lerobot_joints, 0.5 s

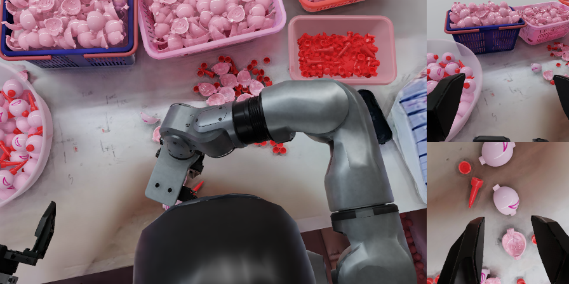R joints -103 -19 96 1 23 20 58, 184 59 60, -23 14 -96, 53 85 0, 39. L joints 12 18 78 -42 -22 50 -83, 155 280 189, 89 -35 -28, -36 -93 2, 82. Camera 114 10 725, 16 -2 -99, -15 -99 0
{"right_j1.pos": -103.2, "right_j2.pos": -18.8, "right_j3.pos": 95.7, "right_j4.pos": 0.9, "right_j5.pos": 23.3, "right_j6.pos": 19.9, "right_j7.pos": 57.9, "right_grip.pos": 48, "left_j1.pos": 11.8, "left_j2.pos": 18.5, "left_j3.pos": 77.6, "left_j4.pos": -42.1, "left_j5.pos": -22.1, "left_j6.pos": 50.0, "left_j7.pos": -83.3, "left_grip.pos": 100}

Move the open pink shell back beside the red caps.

{"right_j1.pos": -103.3, "right_j2.pos": -16.7, "right_j3.pos": 99.0, "right_j4.pos": 18.7, "right_j5.pos": 15.3, "right_j6.pos": 1.2, "right_j7.pos": 63.5, "right_grip.pos": 47, "left_j1.pos": 11.8, "left_j2.pos": 18.5, "left_j3.pos": 77.6, "left_j4.pos": -42.1, "left_j5.pos": -22.1, "left_j6.pos": 50.0, "left_j7.pos": -83.3, "left_grip.pos": 100}
